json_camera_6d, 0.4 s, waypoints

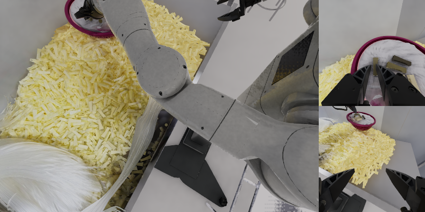R 290 -445 730, -81 10 58, 8 -96 27, 89. L -293 -373 636, -65 -20 74, 67 -62 41, 22. Camera 768, 0 -29 -96
{"right": {"position": [0.290, -0.445, 0.730], "rotation": [-0.579, -0.269, -0.770, 0.081, -0.958, 0.274], "gripper": 0.089}, "left": {"position": [-0.293, -0.373, 0.636], "rotation": [-0.372, -0.758, -0.536, 0.666, -0.620, 0.414], "gripper": 0.022}}

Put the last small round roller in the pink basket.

{"right": {"position": [0.290, -0.445, 0.730], "rotation": [-0.579, -0.269, -0.770, 0.081, -0.958, 0.274], "gripper": 0.089}, "left": {"position": [-0.283, -0.377, 0.616], "rotation": [-0.376, -0.757, -0.535, 0.665, -0.622, 0.413], "gripper": 0.023}}
